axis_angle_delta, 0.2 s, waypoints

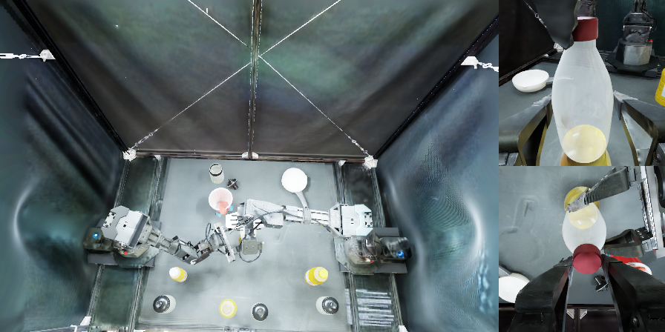R 33 -1 236, 0 0 -100, -8 100 0, 27. L 27 -2 162, 42 -91 -1, -91 -42 0, 62. Camera -221 8 1250, 44 -1 -90, 3 -100 2

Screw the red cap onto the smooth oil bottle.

right position: 0.0 0.0 -0.8; rotation: -0.06 0.05 -1.00 8.3; gripper: 2.1
left position: 0.0 0.0 0.0; gripper: 4.3
